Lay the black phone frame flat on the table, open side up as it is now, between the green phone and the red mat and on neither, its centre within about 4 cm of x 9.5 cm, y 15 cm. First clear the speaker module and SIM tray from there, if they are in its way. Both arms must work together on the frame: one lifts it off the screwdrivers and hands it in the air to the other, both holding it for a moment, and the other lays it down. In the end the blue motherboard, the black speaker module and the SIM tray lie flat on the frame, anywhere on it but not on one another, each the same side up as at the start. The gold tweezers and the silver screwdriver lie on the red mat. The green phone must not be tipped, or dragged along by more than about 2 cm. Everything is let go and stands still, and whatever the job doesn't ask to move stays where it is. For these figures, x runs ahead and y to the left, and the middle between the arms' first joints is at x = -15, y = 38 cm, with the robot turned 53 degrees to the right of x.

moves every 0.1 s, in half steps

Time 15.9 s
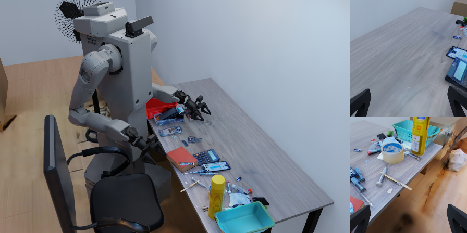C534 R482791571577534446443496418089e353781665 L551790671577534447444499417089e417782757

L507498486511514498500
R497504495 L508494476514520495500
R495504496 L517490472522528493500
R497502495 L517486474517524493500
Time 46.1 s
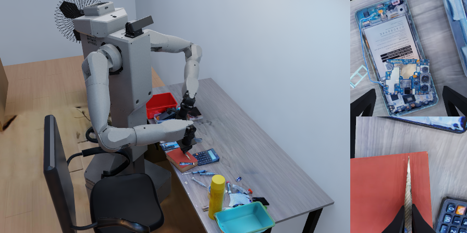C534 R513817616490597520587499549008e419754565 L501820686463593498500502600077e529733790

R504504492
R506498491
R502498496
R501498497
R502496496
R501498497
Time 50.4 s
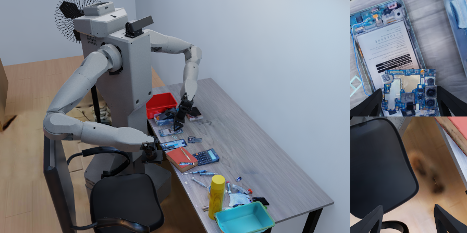C534 R471798571505592538599499490059e364720546 L499822686463593501500499600062e529737787

L518470420496482501490
L525482377496472501490
L527492351497468502490
L525492351495470503490
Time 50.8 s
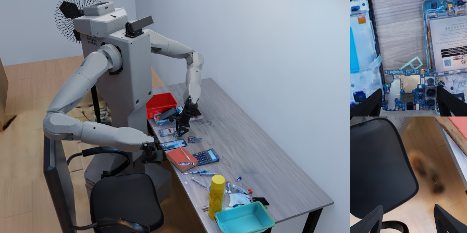C534 R471798571505592538599499490059e364720546 L506820665464593493480500598062e531744775

L516502388495478503490e496556423
L509514424497486502490e487546446
L499524467498494501490
L488534496
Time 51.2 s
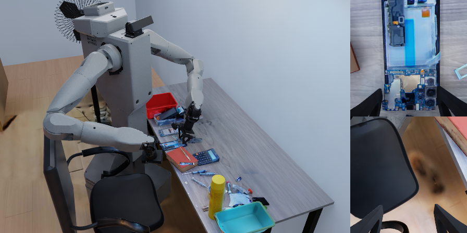C534 R471798571505592538599499490059e364720546 L510823651466593488471502596062e531751764

L488520501
L495510496
L498500494
L498498494
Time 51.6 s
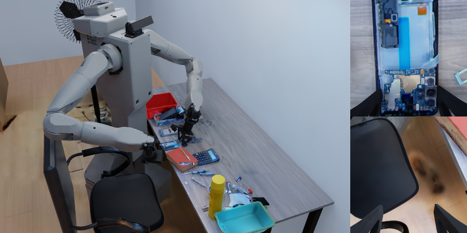C534 R471798571505592538599499490059e364720546 L509826652465593488471501596062e530752764

L497496495
L497496495
L498496497
L498496497
L496498498
hold
L497500499501500502514
L500500500501500502510
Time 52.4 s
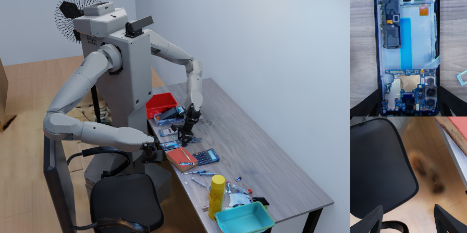C534 R471798571505592538599499490059e364720546 L509825651465593488471502596068e530752764

L500498500500500500507
hold
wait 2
L499486503500502500500
L499472503499504498500
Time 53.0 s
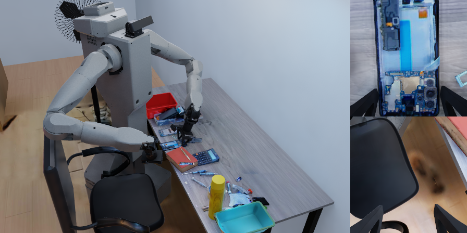C534 R471798571505592538599499490059e364720546 L508825651465593488472502596072e530752764

L493462514498528489495
L487460528497548481495
L489468527493560476488
L486484529493562476491
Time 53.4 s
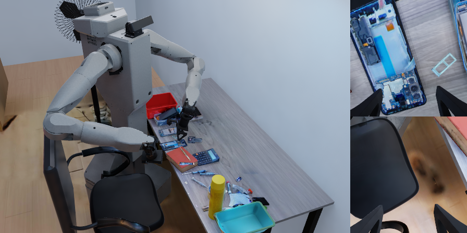C534 R471798571505592538599499490059e364720546 L505819656474597496506506600059e533748764

L485496532496562476485
L486496533496562476491
L484494530494560477486
L484492530494560477491e498494516
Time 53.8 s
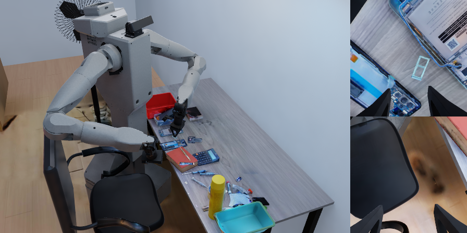C534 R471798571505592538599499490059e364720546 L501819663490599502549503587040e535745765

L489498527495554479489e496498515
L485506524495546482495
L488522518497524492500
L496528508499508498500
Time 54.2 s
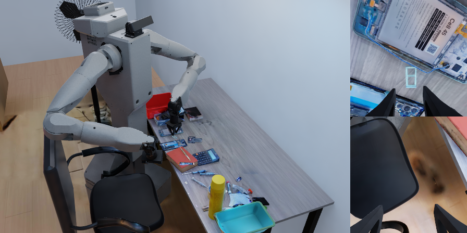C534 R471798571505592538599499490060e364720546 L498821667500600500570500571031e534745767

L504518499
L504508499
hold
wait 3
L500506500
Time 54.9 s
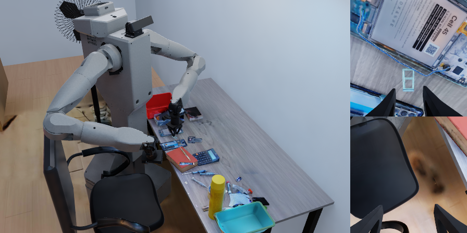C534 R471798571505592538599499490059e364720546 L499823667501600500570499572031e534746767

L500512500500504500500
L500516500
L501520502
L499520503
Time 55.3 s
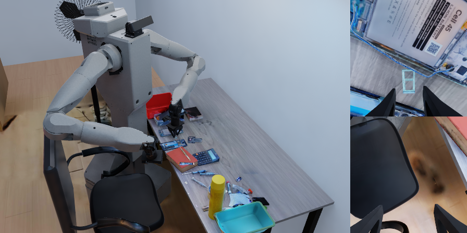C534 R471798571505592538599499490060e364720546 L500825666501600499571500570031e533746767

L497520502e485516503
L496516501e483518504
L493518504
L495510503501500502478
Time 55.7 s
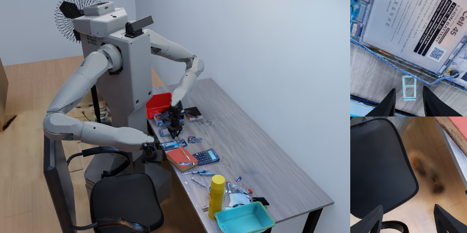C534 R471798571505592538599499490059e364720546 L500827667502600500571499570026e531748767

L501508502500500500478
L496508498499498503488
L494506506
L496504505
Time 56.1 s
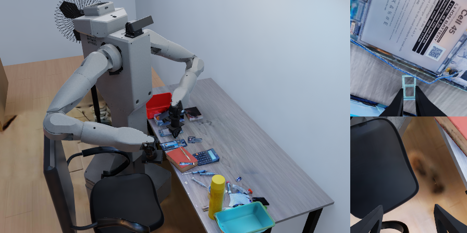C534 R471798571505592538599499490060e364720546 L500827666502600500571499570014e531748767

L498504504
L497504502500500500505
L498504504
L498504504
L497502502
L497502502
L497502502
L497502502
L497502502
L497486499501496502500
L495470496501492502500
L492456488500478500500
L490446475497466499500
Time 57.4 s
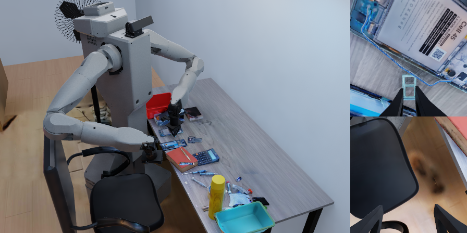C534 R471798571505592538599499490060e364720546 L499823666501600501563499578014e531749767

L488460472499460498500
L479476473500460500500
L475490471499460503500
L477496472499460503500
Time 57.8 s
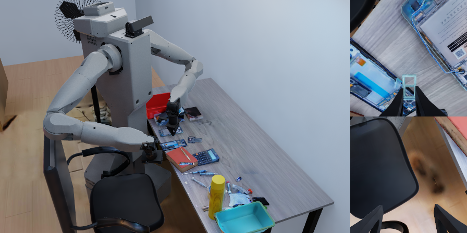C534 R471798571505592538599499490060e364720546 L496818661501600500537500593013e529753763

L479498473501458502500
L484498472500458500500
L482498473500458500500e496516466
L480498475501458502500e501512466
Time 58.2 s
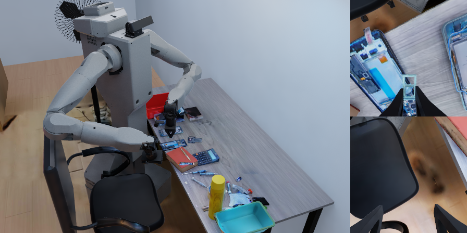C534 R471798571505592538599499490060e364720546 L491819657500600500506499600013e526758759

L485498471502458499500
L493494464499458498500
L486508468500460500500
L482524476501462502500e487520473
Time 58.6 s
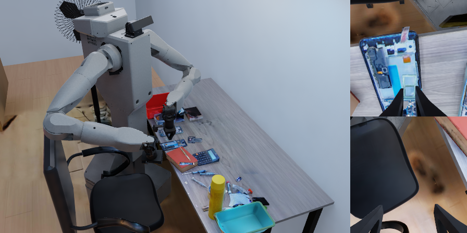C534 R471798571505592538599499490060e364720546 L490819650501600500476500597014e525762753

L487532487501480502500e493510483
L497526495
L503516498
L504512499
